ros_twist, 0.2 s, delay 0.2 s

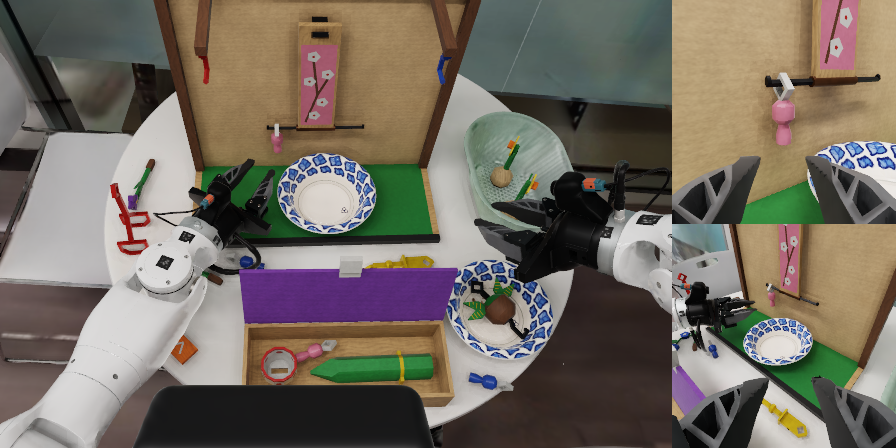R 388 -266 253, 67 58 -47, 65 -76 0, 28. L 592 48 91, 87 -49 0, -49 -87 0, 30. Camera 3 -3 847, 53 -8 -84, -6 -100 6

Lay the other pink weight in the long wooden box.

right_twist: {linear: {x: 0.000, y: 0.000, z: 0.000}, angular: {x: 0.00, y: 0.00, z: 0.00}}
right_gripper: {position: 0.028}
left_twist: {linear: {x: 0.037, y: -0.022, z: 0.001}, angular: {x: -0.02, y: -0.02, z: 0.01}}
left_gripper: {position: 0.030}
